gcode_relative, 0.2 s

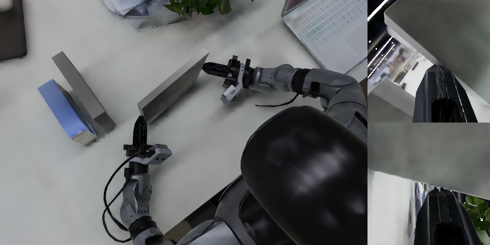R 328 -118 70, 76 65 2, 0 -3 100, 0. L 302 101 79, 78 -61 11, -32 -54 -78, 0. Camera 90 121 771, 20 -14 -97, -59 -81 0

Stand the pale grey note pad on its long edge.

T1 G91 G1 X0.7 Y-1.6 Z0.1 A0.0 B0.1 C-0.2 S0.0
T2 G91 G1 X0.8 Y1.4 Z0.6 A0.1 B-0.1 C0.0 S0.0
